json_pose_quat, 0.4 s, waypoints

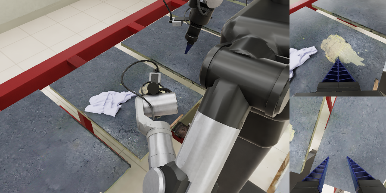R 381 -248 79, 24 10 -97, 40 -92 1, 60. L 317 67 15, 46 -58 -67, -79 -61 0, 0. Camera -90 595 745, 45 -52 -73, -75 -66 0
{"right": {"position": [0.381, -0.248, 0.079], "rotation": [0.022, -0.971, -0.202, -0.128], "gripper": 0.060}, "left": {"position": [0.317, 0.067, 0.015], "rotation": [0.177, 0.820, -0.403, 0.365], "gripper": 0.000}}

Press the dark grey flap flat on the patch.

{"right": {"position": [0.381, -0.248, 0.080]}, "left": {"position": [0.318, 0.066, 0.010], "rotation": [0.177, 0.820, -0.403, 0.366]}}
